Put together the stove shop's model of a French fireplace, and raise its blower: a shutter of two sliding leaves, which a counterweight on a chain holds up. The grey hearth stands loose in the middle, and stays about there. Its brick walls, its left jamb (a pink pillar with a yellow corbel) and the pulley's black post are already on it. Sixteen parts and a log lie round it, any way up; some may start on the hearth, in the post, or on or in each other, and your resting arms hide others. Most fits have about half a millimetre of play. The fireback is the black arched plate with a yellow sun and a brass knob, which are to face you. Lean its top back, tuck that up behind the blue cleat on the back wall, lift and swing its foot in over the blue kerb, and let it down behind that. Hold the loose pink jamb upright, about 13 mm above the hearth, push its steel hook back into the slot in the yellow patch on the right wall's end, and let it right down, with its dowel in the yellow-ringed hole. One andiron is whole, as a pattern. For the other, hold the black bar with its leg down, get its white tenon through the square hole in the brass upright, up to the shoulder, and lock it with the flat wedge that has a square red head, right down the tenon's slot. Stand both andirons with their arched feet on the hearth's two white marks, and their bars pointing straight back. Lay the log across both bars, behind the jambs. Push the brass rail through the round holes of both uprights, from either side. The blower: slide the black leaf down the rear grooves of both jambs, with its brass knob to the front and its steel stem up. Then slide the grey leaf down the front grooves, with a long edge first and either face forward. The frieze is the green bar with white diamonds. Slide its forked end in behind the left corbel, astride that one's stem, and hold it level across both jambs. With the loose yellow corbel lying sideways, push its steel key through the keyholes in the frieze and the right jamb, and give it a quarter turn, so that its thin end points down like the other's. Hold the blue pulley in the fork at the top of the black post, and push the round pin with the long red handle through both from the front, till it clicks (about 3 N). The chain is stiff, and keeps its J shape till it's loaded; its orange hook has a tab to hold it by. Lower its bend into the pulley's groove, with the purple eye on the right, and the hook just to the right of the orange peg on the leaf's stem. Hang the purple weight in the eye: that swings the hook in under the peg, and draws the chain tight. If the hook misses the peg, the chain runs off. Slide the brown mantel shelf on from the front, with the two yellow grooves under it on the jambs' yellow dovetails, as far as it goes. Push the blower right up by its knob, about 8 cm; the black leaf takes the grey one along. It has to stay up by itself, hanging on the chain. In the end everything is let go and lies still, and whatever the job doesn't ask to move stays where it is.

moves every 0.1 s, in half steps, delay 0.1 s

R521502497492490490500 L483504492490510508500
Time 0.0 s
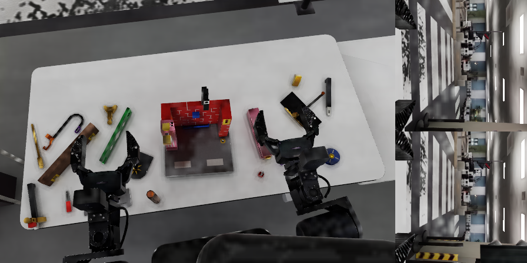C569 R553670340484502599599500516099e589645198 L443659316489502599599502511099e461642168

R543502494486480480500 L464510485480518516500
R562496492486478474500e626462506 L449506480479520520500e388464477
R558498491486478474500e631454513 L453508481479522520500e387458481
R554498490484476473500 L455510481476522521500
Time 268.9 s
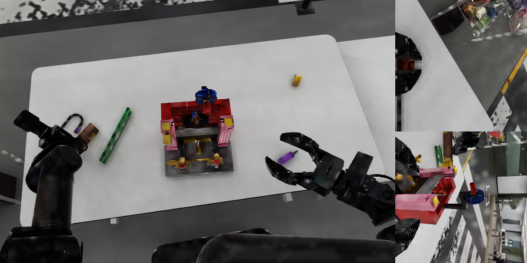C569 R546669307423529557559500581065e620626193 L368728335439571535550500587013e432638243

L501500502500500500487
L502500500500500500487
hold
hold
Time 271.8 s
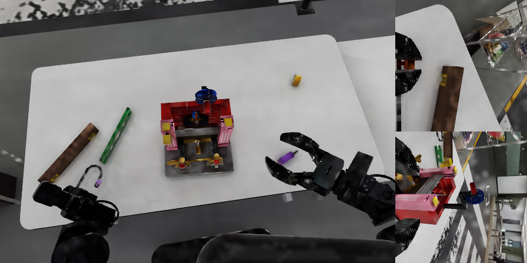C569 R546669307423529557559500581065e620626193 L397719282436571528540499592014e439645184

L504514491500502500490
L503518497
L504520493
L503516497
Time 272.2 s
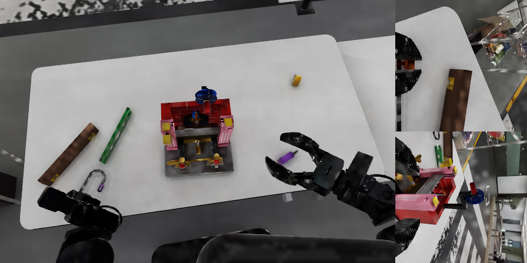C569 R546669307423529557559500581065e620626193 L398723280436571529541500591014e441645182

L500514498
L502514499
L502512499
L500508500
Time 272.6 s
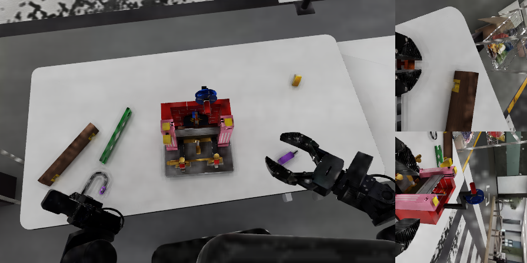C569 R546669307423529557559500581065e620626193 L399726279436572528540500591014e442646182

L500504502
L499500504
L499498506
L499498504
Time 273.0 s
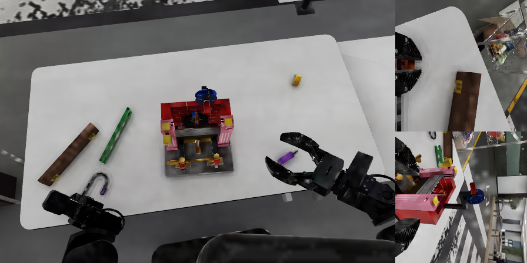C569 R546669307423529557559500581065e620626193 L399727279436572528540500591014e442646183

L499498504
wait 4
L500502500
L500506500
L500508500
L500508500
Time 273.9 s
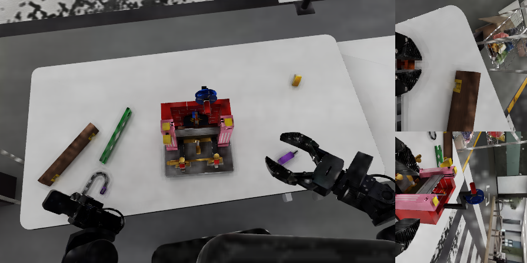C569 R546669307423529557559500581065e620626193 L399727279436571529541500591014e442646183

L500504500
hold
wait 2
L502500500500500502514
L502500500500500502509
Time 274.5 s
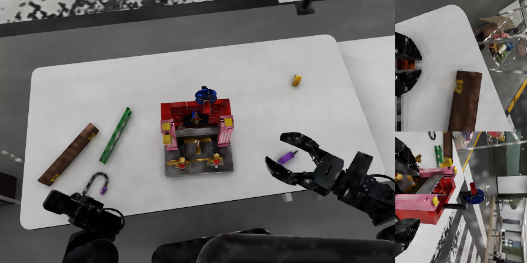C569 R546669307423529557559500581065e620626193 L399728279436571529541500591014e442646183

L500502498500500500507
hold
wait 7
L514470493
L529440489
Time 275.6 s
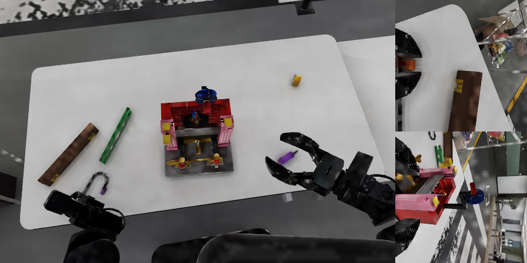C569 R546669307423529557559500581065e620626193 L399727279436571528540500591021e442646183

L526442496493516496500
L514456501485532492500
L498464501483534494500
L499474504483534494500
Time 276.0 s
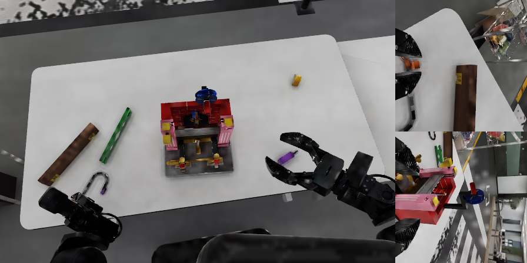C569 R546669307423529557559500581065e620626193 L403718277443576531553505585021e434640178

L497482505483534496500
L495484505484534496500
L497488505483534494500
L497490503483534494500
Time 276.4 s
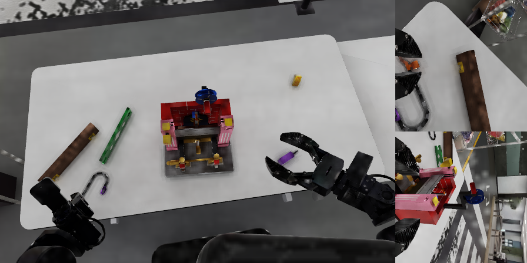C569 R546669307423529557559500581065e620626193 L403715278455582534573512568021e420632178

L494488507483534496500
L496490507483534496500
L494492509483532494500
L492494506483532494500
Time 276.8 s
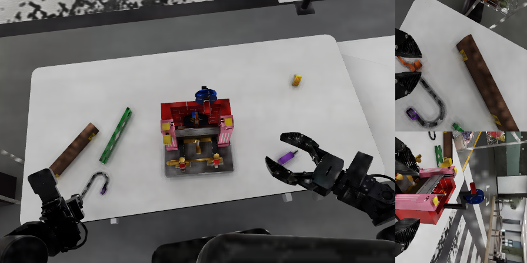C569 R546669307423529557559500581065e620626193 L403714278467589532588515546021e409623184

L492494506483534496500
L497496503483534496500
L497496505483532494506
L495496505483532494506
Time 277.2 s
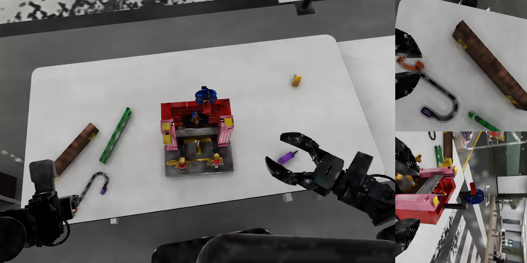C569 R546669307423529557559500581065e620626193 L403713278479594527597515521022e401616192

L495496505483534496500
L495498505483534496500
L496502507481532493500
L496502507481532493500
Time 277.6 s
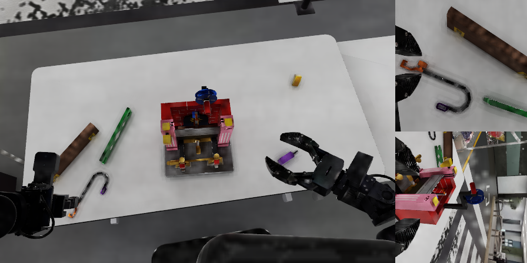C569 R546669307423529557559500581065e620626193 L402714278489598518599512494027e397612201

L498504508483532494500
L499508506483534494500
L497512503483532494500
L497512503483532496500
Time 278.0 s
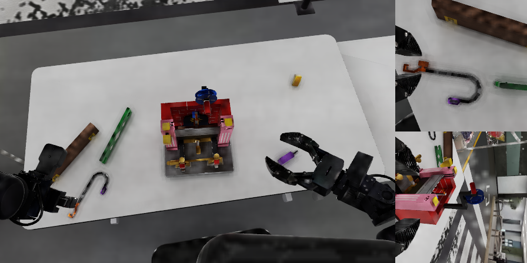C569 R546669307423529557559500581065e620626193 L402715279498600506595504469027e396611211

L500508502488520497500
L503502503496506499500
hold
hold
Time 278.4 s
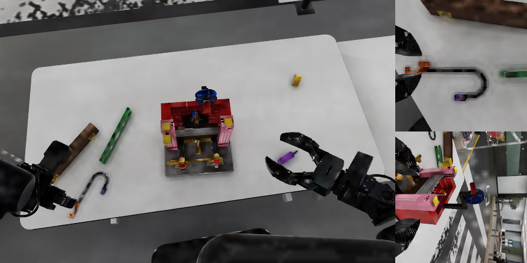C569 R546669307423529557559500581065e620626193 L401717279500600500591500459027e396611216

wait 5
L500518500
L500532500
L500536498
L499528498500498498500
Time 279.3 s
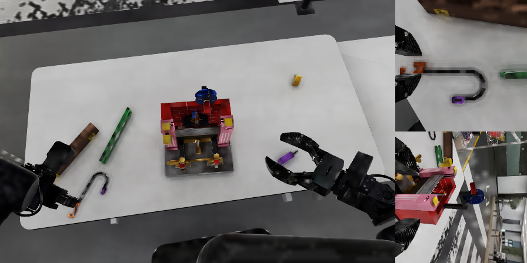C569 R546669307423529557559500581065e620626193 L401720280499600500591501459027e397612217

L499522498
L497516495
L501514496
L501516496
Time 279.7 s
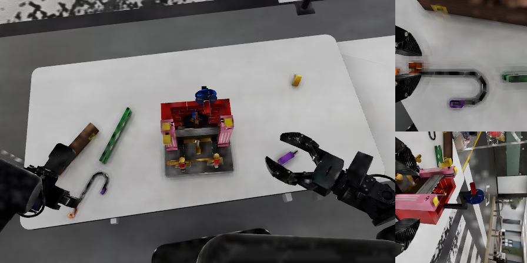C569 R546669307423529557559500581065e620626193 L401724280500600501591500459027e398614217

L503518497
L501518496
L501514496
L501508496498500500473
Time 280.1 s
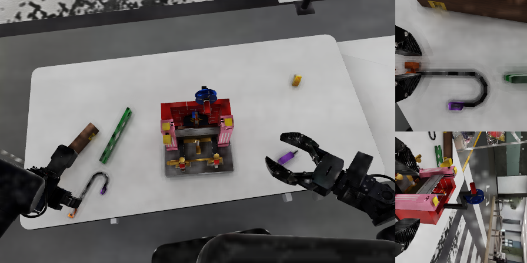C569 R546669307423529557559500581065e620626193 L401727280500600501591500459027e399616218

L500502498498500500473
L500500500500500500482
L500500500500500500491
L500500500500500500491
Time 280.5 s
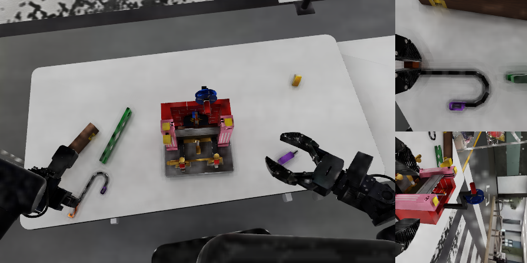C569 R546669307423529557559500581065e620626193 L401728280500600500591500459009e399616218

L500500500500500500491
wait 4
L500480500
L500462498
L510440509511498498491
L525430516519496496491
L544438523530494495491
